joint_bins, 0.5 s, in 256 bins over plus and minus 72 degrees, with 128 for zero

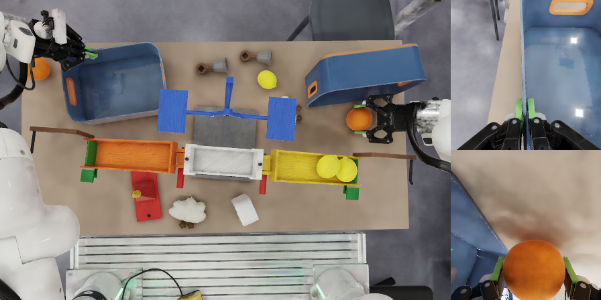R joints 106 -38 -117 -118 13 130 59, 580 -422 33, 9 67 -74, -98 -8 -20, 68. L joints -12 56 42 -56 -72 88 108, 771 359 79, 4 -64 -77, -99 -14 6, 4. Camera 460 -8 931, 3 -2 -100, -1 -100 2

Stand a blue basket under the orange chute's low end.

115 138 144 122 132 131 118 85 118 111 133 100 134 130 137 0
